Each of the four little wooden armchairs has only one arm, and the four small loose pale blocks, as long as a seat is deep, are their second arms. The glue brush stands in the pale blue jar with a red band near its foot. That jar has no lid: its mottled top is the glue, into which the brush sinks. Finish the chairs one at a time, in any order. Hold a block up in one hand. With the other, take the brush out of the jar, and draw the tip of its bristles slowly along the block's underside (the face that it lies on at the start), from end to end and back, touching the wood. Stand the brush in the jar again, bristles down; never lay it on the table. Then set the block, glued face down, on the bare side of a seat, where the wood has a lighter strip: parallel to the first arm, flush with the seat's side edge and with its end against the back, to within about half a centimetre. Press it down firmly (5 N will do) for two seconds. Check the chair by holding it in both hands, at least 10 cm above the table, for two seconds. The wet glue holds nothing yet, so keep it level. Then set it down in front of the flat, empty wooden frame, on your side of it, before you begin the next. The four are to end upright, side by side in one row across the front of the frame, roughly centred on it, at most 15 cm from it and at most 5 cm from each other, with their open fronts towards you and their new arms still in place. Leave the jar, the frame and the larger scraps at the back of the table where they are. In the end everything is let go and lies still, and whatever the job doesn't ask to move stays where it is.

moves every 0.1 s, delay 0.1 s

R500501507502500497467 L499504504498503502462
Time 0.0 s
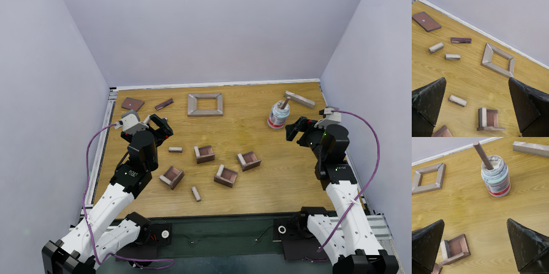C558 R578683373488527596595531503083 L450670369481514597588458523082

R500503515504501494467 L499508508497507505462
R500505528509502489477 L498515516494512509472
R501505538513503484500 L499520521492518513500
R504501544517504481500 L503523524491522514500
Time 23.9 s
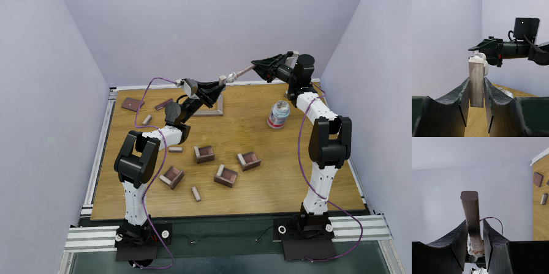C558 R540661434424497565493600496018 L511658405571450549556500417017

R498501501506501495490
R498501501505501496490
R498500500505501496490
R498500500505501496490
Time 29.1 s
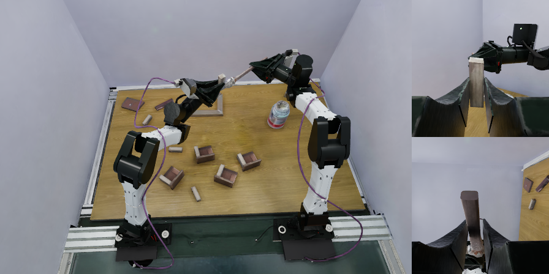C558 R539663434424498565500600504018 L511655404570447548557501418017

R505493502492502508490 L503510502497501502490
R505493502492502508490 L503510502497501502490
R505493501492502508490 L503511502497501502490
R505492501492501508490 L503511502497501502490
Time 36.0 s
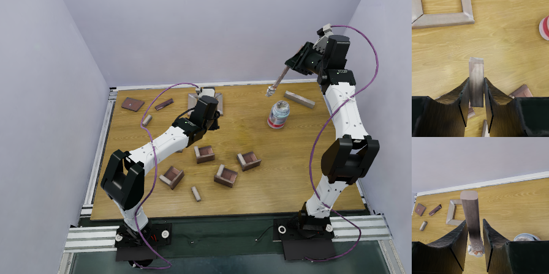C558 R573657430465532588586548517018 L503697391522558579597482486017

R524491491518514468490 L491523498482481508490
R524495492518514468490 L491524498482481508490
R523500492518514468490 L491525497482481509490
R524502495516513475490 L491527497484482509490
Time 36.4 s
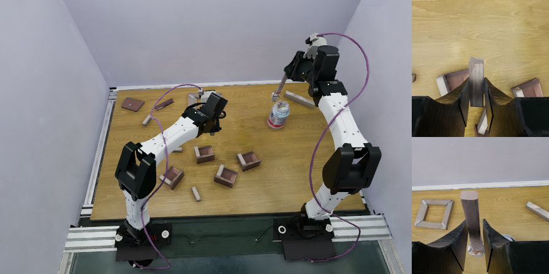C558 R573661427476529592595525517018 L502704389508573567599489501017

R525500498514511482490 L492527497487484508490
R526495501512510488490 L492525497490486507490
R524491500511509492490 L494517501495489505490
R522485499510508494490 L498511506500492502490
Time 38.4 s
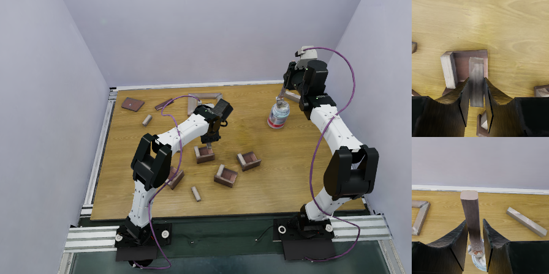C558 R574669426486523596599504514018 L497722382488589545598504519017

R518486495505506497490 L505497515507497499490
R518485495505506497490 L505497516507497499490
R515486496505506498490 L505497516507497499490
R515489498504505498490 L505497516507497499490
R514492498503505498490 L505497516507497499490
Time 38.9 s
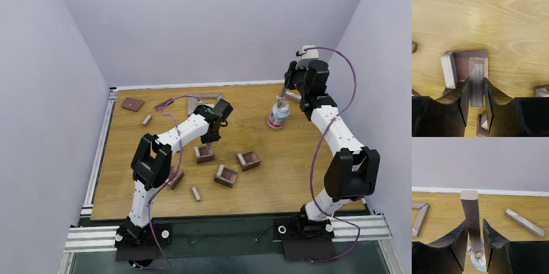C558 R575667426487521597599503513018 L497722382488589545598504519017

R514493498502505498490 L505497515507497499490
R514493498502505498490 L505498515507497498490
R514493498502505498490 L505498513506498498490
R513493498502505498490 L505498511505498498490
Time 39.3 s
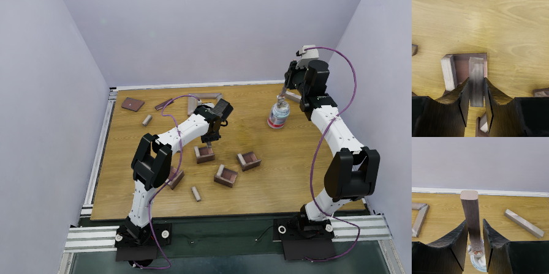C558 R575667426487520597599503513018 L497722383487587547598504520017

R513493498502505498490 L504499509504499499490
R512494498502504499490 L503499508503499499490
R511494498502504499490 L503499507503499499490
R511494498502503499490 L503499507503499499490
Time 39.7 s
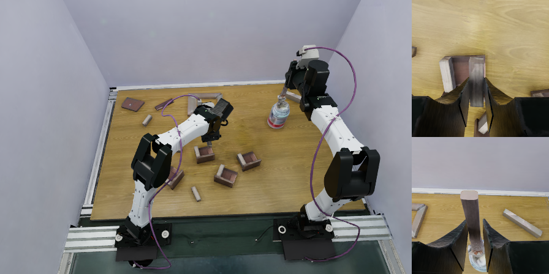C558 R575667426488520597599502512018 L497721384487587548598503521017

R511494498502503499490 L503499507503499499490
R511494498502503499490 L503499507503499499490
R510494498502503499490 L503499507503499499490
R510493498502503499490 L503499507503499499490
R510494498502503499490 L502500505
R509495498502503499490 L501500504
R509497499502503499490 L501500502
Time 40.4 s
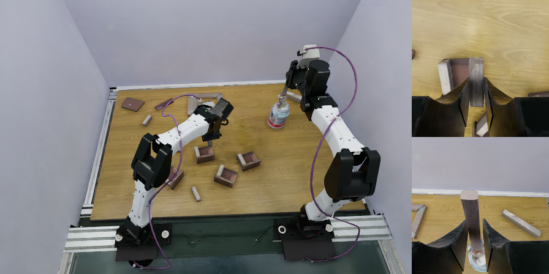C558 R576666426489520597599502511018 L498721385488586550598502521017

R509497499501503499490
R508497499
R508497499
R510499499 L500505501500499500490
R512502499 L500510501500498500490
R513509499 L500516500
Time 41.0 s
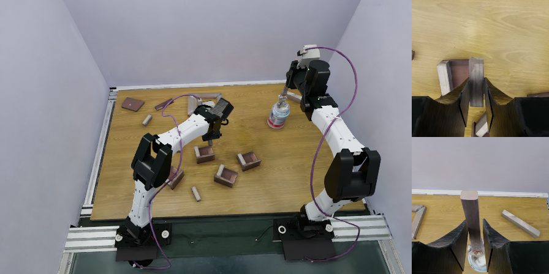C558 R576666426489519597599501511018 L498721386488585550598501522017

R514515499 L500522498499497501490
R510520499 L498526496
R507521500 L499527495
R505525501503500500490 L499526494
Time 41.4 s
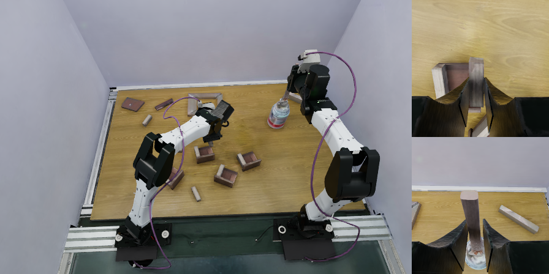C558 R579672425491521597600501509018 L498726386487585550597501524017

R504529502504500500490 L500522494
R503535502504500500490 L500518494
R502539504503500500490 L500516493
R502534505 L500512493
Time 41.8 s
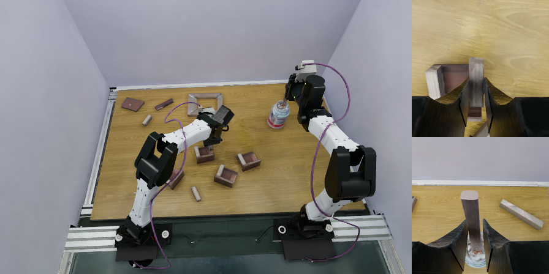C558 R579682424491520597600501509018 L499731385486586550597501525017

R501539507 L500510492
R500544506 L500509491
R500540505 L498508491
R499537505 L498508490
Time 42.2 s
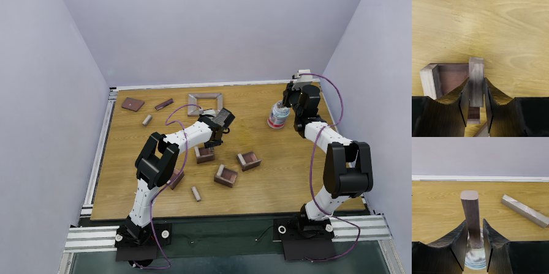C558 R579692424491519598600501509018 L499733384487585550597501524017

R499531505 L498507490
R499520505 L498505491
R500516503 L498504491
R500511502 L498502493
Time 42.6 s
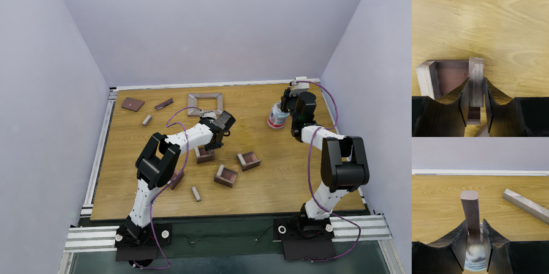C558 R579699425491519598600501509018 L500735382486586550597502524017

R500509502 L498500495
R500511501 L497499496
R500512501 L497499496
R500513501498501500529 L497499496
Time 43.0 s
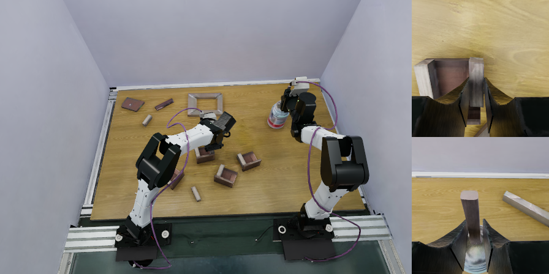C558 R579699425491517598600501509018 L500736382486586550597502525017

R500513501498501500529 L497499496
R500513501498501500527 L497499496
R501515500 L497499496
R501516500497501500500 L498497497
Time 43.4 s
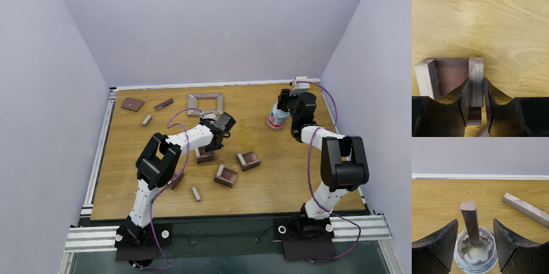C558 R579698425491515598600501509046 L499736381486586549597502525017

R501516500496501500500 L499496498
R501517500496501500500 L500495499
R501511492496501500500 L500495499
R502504485496501500500 L500495499
R502497478496501500500 L500495499
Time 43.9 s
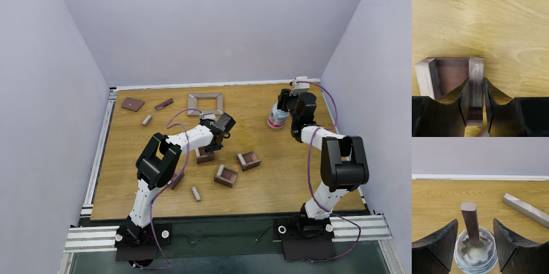C558 R579698425491516598600501509046 L499737381485586549597503525017

R502487475 L500495499
R502484476 L500495499
R502492479497501500500 L500495499
R501503483494501500500 L499495499
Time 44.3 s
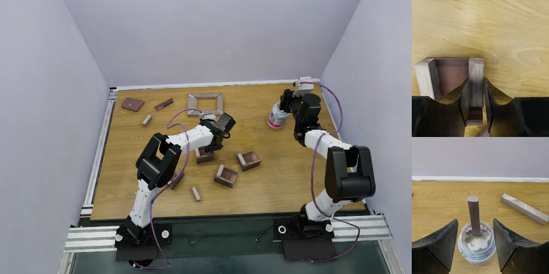C558 R579692419491513599600501509046 L499737381485586549597503525017

R501511485493501500500 L499495500
R501512487493501500500 L500495500
R502510488494501500500 L500496501
R502508489495501500500 L500496501
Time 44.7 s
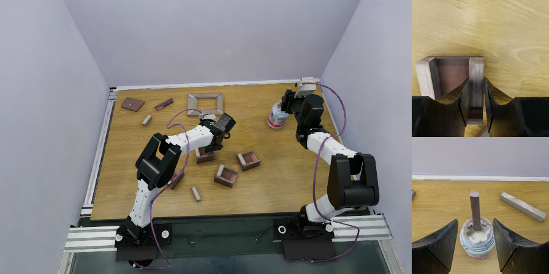C558 R579689415491514599600501509046 L499737381485586549597503524017

R502506489495501500500 L500496501
R501507489495500500500 L500496501
R501509491495500500500 L500496501
R501512494495500500500 L500496501
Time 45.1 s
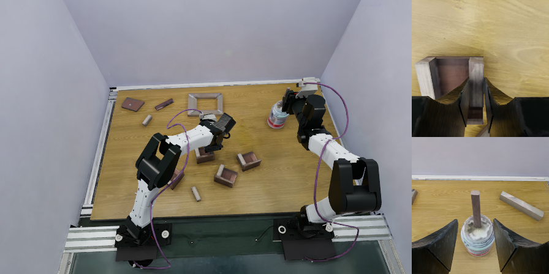C558 R579687413491514599600501509046 L499737381485586549597503524017

R501515496494500500500 L500496500
R501516496494500500500 L500497500
R501515496495500500500 L500497500
R501513497495500500500
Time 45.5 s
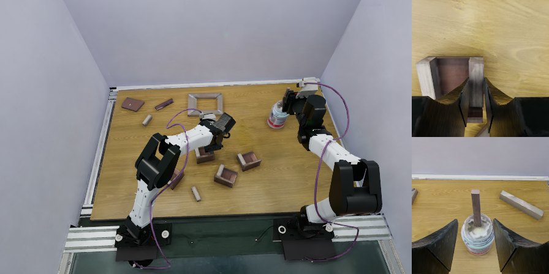C558 R579686413491514599600501509046 L499736381486586549597502524017

R501513497495500500500
R501512497496500500500
R501512497496500500500
R501511497496500500500
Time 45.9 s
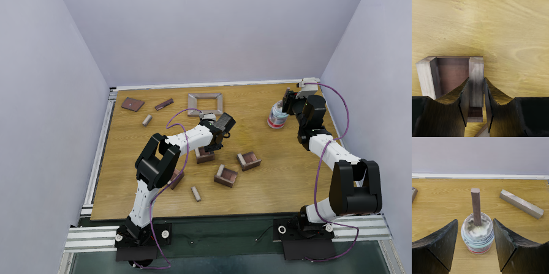C558 R579687412491515598600501509046 L499736381486586550597502524017

R501512497496500500500
R501512497496500500500
R501511497496500500500
R501511497496500500500
R501511497496500500500
R501511497496500500500
R501511497496500500500
R501511498496500500500
R501509498497500500500
R501506499
R501504500
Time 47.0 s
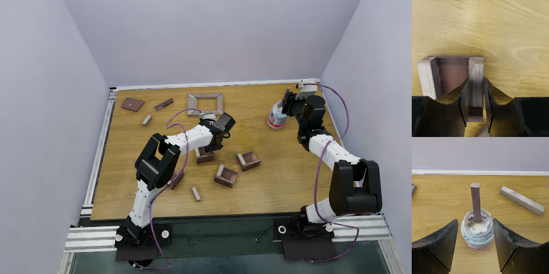C558 R579688412491517598600501509046 L499736381486586549597502524017

R501503500
R501503500
R501503500
R501503500
R501502500 L501502500
R501502500 L501504500500501499490
R501502500 L501507499
R501502500 L500510499499501500490
R501502500 L500512499498501501490
R501502500 L501513499
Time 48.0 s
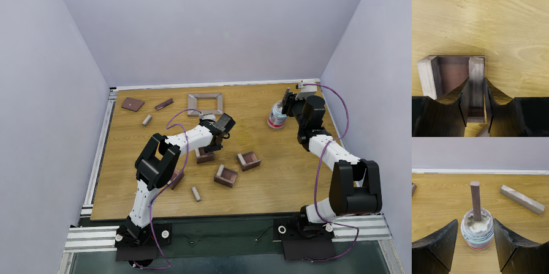C558 R579689412491518598600501509046 L499736380485586549597503524017

L501513499
L501513499
L499517495496501501490
L496521491494502502490
L496521491494502502490
L495523488493502503490
L495524487492502503490
L493526484491502503490
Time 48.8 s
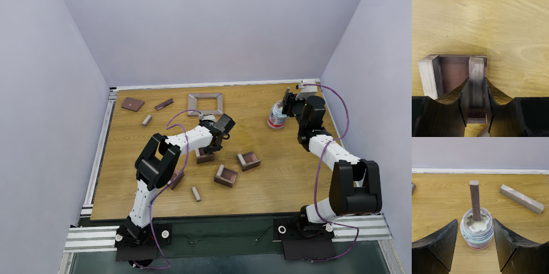C558 R580689412491518598600501509046 L498737380485586548597503524017

L493526484491502503490
L492528482490502504490
L491530480489502504490
L490531478488502505490
L489533476487502505490
L489533476487502505490
L489533476487502505490
L489533476487502505490
L489533476487502505490
L489533476487502505490
L489533476487502505490
L489533476487502505490
L489533476487502505490
L489533476487502505490
L489533476487502505490
L489533476487502505490
L489533476487502505490
L489533476487502505490
L489533476487502505490
L489533476487502505490
L489533476487502505490
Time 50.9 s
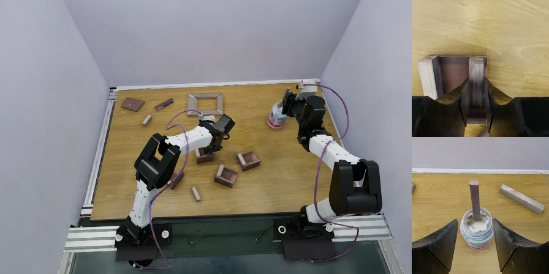C558 R580689412491518598600501509046 L498737380485586549597503524017

L489533476487502505490
L489533476487502505490
L489533476487502505490
L489533476487502505490
L489533476487502505490
L489533476487502505490
L489533476487502505490
L489533476487502505490
L489533476487502505490
L489533476487502505490
L489533476487502506490
L489533476487502506490
L489533476487502506490
L492525482490502504490
L494516488493501503490
L497508493496501501490
L499500499499500500490
L502497501500500499490
L505494503500500498490
L505494503
L505494503
L505496502
L504498502
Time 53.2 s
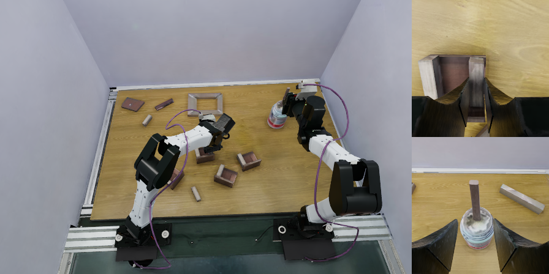C558 R580689412491518598600501509046 L499736380485586549597502525017

L504498502
L504499501
L504499501
L504499501
L503499501
L502501500
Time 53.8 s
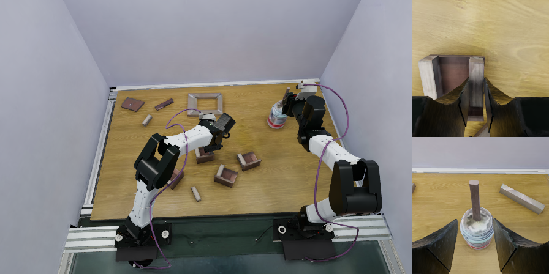C558 R580689412491518598600501509046 L499735380486586550597502525017

L502501499
L502501499
L502501499
L502501499
L502501499
L502501500
L502501499
L502501500
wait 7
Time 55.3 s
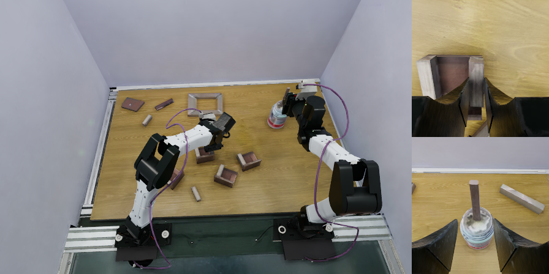C558 R580689412491518598600501509046 L500735381487586549597501525017

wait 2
L499502500
L499502500
L498506499499500501490
L497510498498500502490
L497514497498500503490
L496518497497500504490
L496518497497500504490
L496517497497500503490
L494520493495501504490
L491522488493501505490
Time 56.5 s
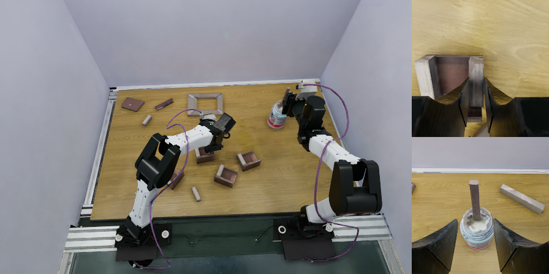C558 R580689412491518598600501509046 L500736380486586549597501525017

L491522488494501505490
L489525485492501506490
L487527483491501506490
L486529481490501507490
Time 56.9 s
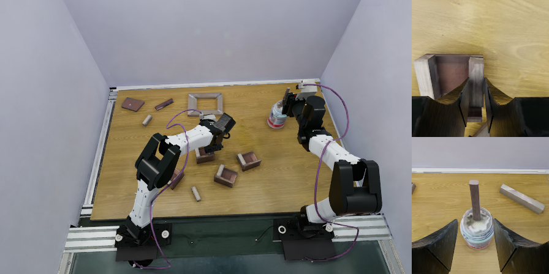C558 R580689412491518598600501509046 L500737380487587548597502524017

L486528482491501507490
L485530480490501507490
L484532478489501508490
L483534477488501508490
L481536475488501508490
L481537474487501509490
L481537474487501509490
L481536474487501509490
L481536474487501509490
L481536474487501509490
L481536474487501509490
L480536474487501509490
L481535475488501508490
L481535475488501509490
L481534476488501509490
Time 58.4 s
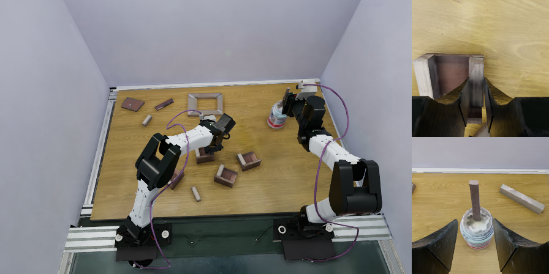C558 R580689412491518598600501509046 L500737379487587547597502524017

L481534476488501509490
L481534476488501509490
L481534475488501509490
L481534475488501509490
L481534476488501509490
L481534476488501509490
L481534475488501509490
L481534476488501509490
L481534476488501509490
L481534476488501509490
L481534476488501509490
L481534476488501509490
L481534476488501509490
L481534476488501509490
L481534476488501509490
L481534476488501509490
L481534475488501509490
L481534476488501509490
L481534476488501509490
L486526482491501506490
L490517487494501504490
L495509493497500502490
L499501498499500501490
L498501498499500501524
L499502497499500500524
L499502497498500500523
hold
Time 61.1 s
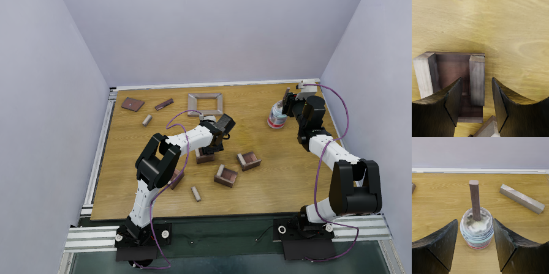C558 R580689412491518598600501509046 L500737379487588546597502524039

hold
hold
L500500503
L499488504501499500512
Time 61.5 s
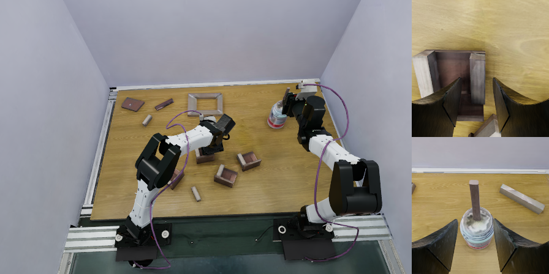C558 R580689412491518598600501509046 L500738378487588545597502523040

L499476505501500500512
L499463506501504501509
L500451507500508501500
L499457503498515502500
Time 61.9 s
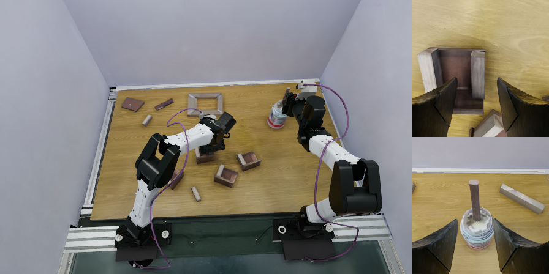C558 R580689412491518598600501509046 L500735378486589544597503523051

L497465498496522503500
L494476495495526504500
L493481495495528504500
L494482497495529503500
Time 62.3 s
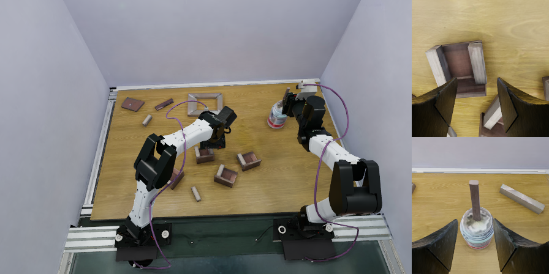C558 R580689412491518598600501509046 L500728377491591541599507508051

L495482497496530502500
L496483497496530502500
L497483497496531502500
L496485496496531502500
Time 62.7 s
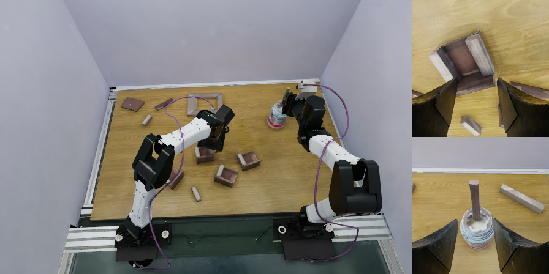C558 R580689412491518598600501509046 L499728374498594534597510478051

L496485497495531502500
L497484498496530501500
L496484498495530502500
L498485498496530501500
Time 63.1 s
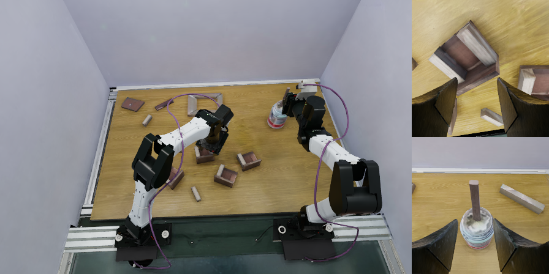C558 R580689412491518598600501509046 L498728371502596527589511455051

L498486498495531502500
L497490497495531502500
L497491497494531502500
L497495496493531503500
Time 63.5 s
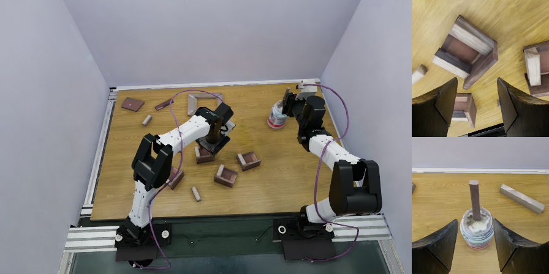C558 R580689412491518598600501509046 L498725370506598521573510432051

L497497496493531503500
L497501495492530504500
L496504493491530505500
L497507493491530506500
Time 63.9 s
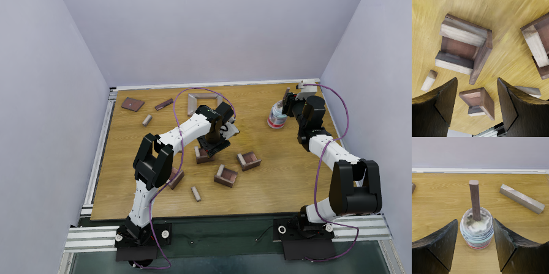C558 R580689412491518598600501509046 L497724368507599512549507413051

L497509493490530507500
L498515495492523508500
L500518496493516509500
L501515496495511507500
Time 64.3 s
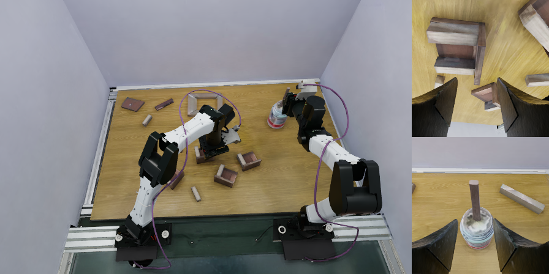C558 R580689412491518598600501509046 L495727366502600502529502404051

L500513498497507506500
L499509500499505506500
L499508502500503505500
L500509502500503505500
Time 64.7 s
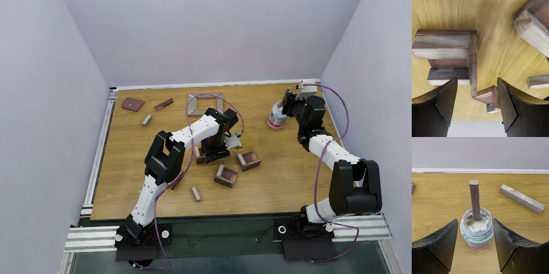C558 R580689412491518598600501509046 L496732365497600498524499403051

L499508502500502505500
L500507502500502505500
L500507502500502505500
L499506502500502504500
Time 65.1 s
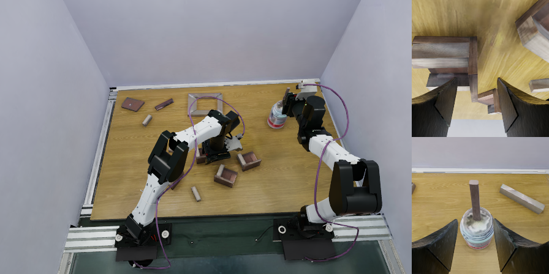C558 R580689412491518598600501509046 L496735365493600497523499403051

L499504501500502504500
L499502500500501503500
L499500501
hold
